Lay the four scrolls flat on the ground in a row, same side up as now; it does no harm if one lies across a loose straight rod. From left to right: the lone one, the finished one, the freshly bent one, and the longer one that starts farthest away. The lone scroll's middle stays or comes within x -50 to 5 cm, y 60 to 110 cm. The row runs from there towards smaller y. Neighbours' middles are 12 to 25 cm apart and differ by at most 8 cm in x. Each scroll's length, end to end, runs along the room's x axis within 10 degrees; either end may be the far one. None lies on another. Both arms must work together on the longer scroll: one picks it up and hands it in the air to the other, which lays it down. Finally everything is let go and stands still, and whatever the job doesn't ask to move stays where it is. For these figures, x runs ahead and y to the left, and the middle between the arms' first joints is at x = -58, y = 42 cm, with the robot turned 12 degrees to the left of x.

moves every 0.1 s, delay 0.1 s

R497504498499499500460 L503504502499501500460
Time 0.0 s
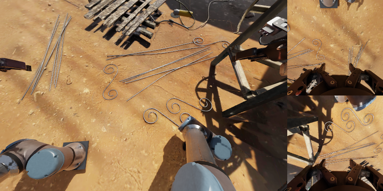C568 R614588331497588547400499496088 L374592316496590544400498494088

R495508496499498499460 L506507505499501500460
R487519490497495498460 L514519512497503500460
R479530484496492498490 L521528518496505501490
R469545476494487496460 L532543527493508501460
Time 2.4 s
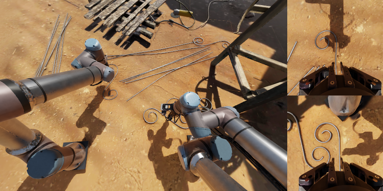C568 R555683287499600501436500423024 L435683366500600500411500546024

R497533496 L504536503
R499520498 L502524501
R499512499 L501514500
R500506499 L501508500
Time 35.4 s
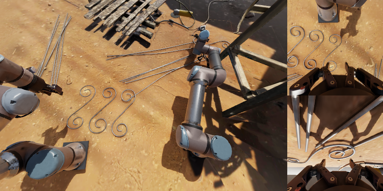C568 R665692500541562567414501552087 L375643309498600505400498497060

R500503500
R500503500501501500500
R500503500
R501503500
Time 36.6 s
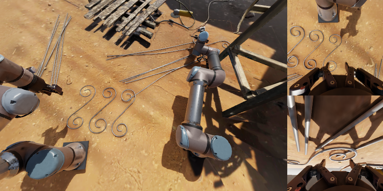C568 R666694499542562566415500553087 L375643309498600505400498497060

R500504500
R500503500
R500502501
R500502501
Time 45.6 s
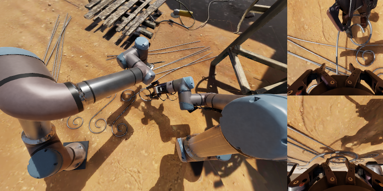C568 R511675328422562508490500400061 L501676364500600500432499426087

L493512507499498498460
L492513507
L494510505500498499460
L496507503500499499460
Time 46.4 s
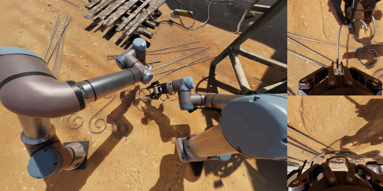C568 R512676328422562508490500401061 L499679366501600499434500425019

L499501500500500500489
L499500501500500500493
L499500501500500500493
L499500501500500500493
R500500500501500500527
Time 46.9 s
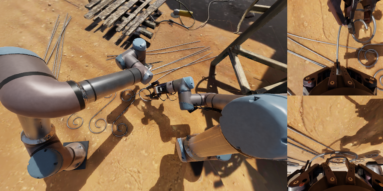C568 R512676328422562508490500401061 L499680366501600499434500425008

R500500500501500500527
R500499500501500500527
R500500499500500500527
R500500499500500500524
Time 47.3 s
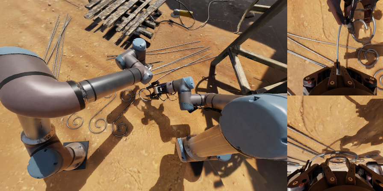C568 R512676328422562508490501401079 L499680366501600499434500425008

R500500499500500500508
R500500500
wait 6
R502495500
R504491500
R514483502500503500500
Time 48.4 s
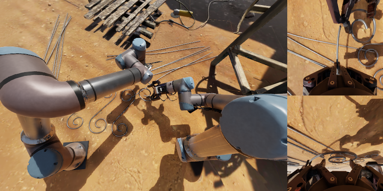C568 R512675328422562508490501401088 L499680366501600499434500425008

R524477504500506500500
R542479511500513500500 L501500494
R558483517500520501500 L502500489500502500493
R574485528499528501500 L505500473500505500493
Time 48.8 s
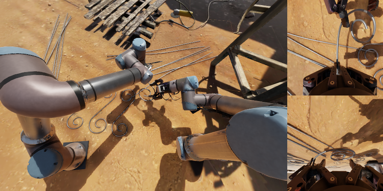C568 R517671329423562512485501401088 L499680366501600499434500425008

R586486537499535501500 L507499460500507500493
R591482546499539500500 L511500439500511500493
R593480552500541500500 L514501422500514500493
R586478552500540500500 L516502408501517500493
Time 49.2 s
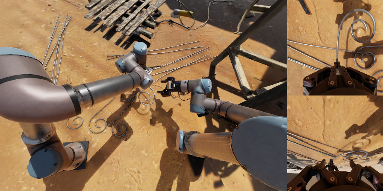C568 R539666339430562535456501410088 L501680355501600499429500430008

R579477551500537500500 L517502399501518500493
R567479545500532500500 L518502394501519500493
R557482539500527500500 L518502391501520500493
R543486530500520500500 L517503391500520500493
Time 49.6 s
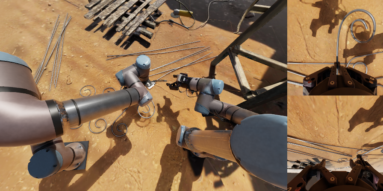C568 R557661351443562554431501427088 L505681330501600499419500441008

R532489523500515500500 L517504392500520500493
R520493514500510501500 L515511403500518500493
R512496509500506501500 L513519414500516500493
R507499505500503500500 L510530434500512500493
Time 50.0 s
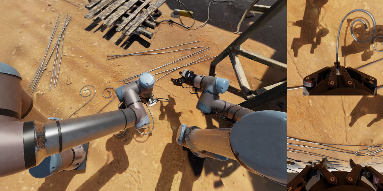C568 R564658356450562560424501435088 L509682308500600499411500454008

R504500502 L507538451500508500493
R502501501 L504538469500505500493
L502537482
L501529490
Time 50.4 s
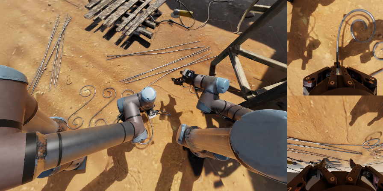C568 R565658356451562561423501437088 L511690295500600499408500461008

L500523495
L499515498
L499510499
L499506499
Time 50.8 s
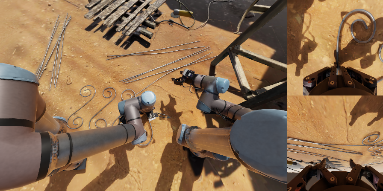C568 R565658356451562561422501437088 L511695293500600499407500462008

L499503499
L499502500
hold
hold
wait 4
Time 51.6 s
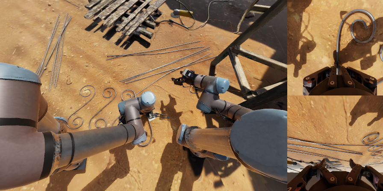C568 R565658356451562561422501437088 L511696293500600499407500462008

L500500500500500500523
L500500500500500500523
L500500500500500500523
L500500500500500500523
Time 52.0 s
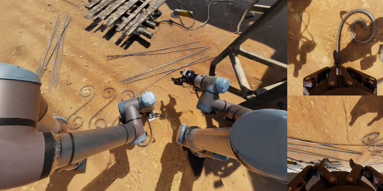C568 R565658356451562561422501437088 L511696293500600499407500462015

L500500500500500500516
hold
hold
hold
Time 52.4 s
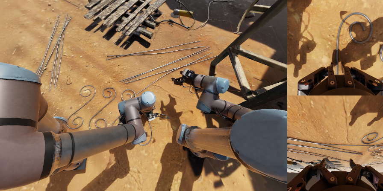C568 R565658356451562561422501437088 L511696293500600499407500462031

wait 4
L500494500
L500488500
L500471500
L501454500
L501439500
L501428500
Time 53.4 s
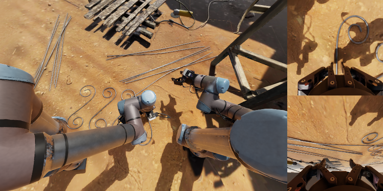C568 R565658356451562561422501437088 L511689293500600499407499462031

L501429500
L501433500
L500446500
L500458500
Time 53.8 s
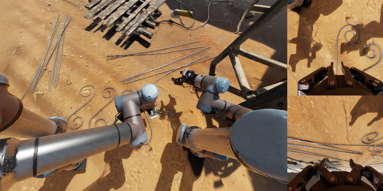C568 R565658356451562561422501437088 L511673293500600499407499462031

L500472500
L500483500
L501490500
L501494500
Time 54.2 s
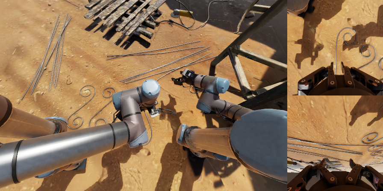C568 R565658356451562561422501437088 L511667293500600499407499462031

L501496500
L501497500
L501498500
hold
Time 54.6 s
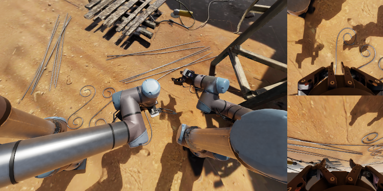C568 R565658356451562561422501437088 L511667293500600499407500462031

hold
hold
hold
hold
